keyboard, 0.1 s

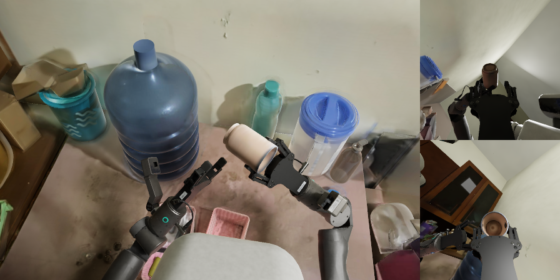R 110 569 377, -73 -67 16, 59 -49 64, 63. L 15 614 383, 62 -69 38, -44 -70 -56, 72. Camera 988, 1 81 59, 100 -1 0

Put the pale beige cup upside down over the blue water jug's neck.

R> a4 r1 w1 x11 L> d2 r1 l1
